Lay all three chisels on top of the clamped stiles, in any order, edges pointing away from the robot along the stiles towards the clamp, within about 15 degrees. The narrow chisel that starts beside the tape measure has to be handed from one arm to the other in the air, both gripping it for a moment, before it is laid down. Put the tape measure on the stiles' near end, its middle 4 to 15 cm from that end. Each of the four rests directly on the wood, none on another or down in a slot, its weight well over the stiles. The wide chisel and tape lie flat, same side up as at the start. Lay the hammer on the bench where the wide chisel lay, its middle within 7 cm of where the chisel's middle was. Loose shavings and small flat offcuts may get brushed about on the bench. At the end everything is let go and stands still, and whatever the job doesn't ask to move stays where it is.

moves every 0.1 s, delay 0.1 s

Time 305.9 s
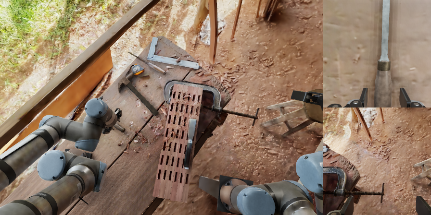C574 R619654305508589545598501482087 L438751298500600500554500584049

L500505500
L500505500
L500505500
L500505499
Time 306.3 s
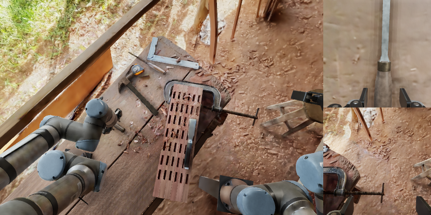C574 R619654305508589545598501482087 L438752298500600500554500584049

L500504499
L500503499
hold
hold
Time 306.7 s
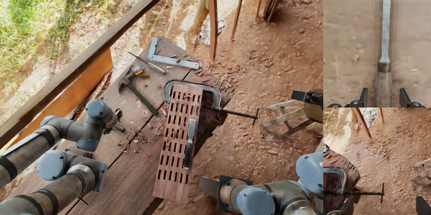C574 R619654305508589545598501482087 L438753298500600500554500584049

hold
hold
L500500500500500500460
L500500500500500500460
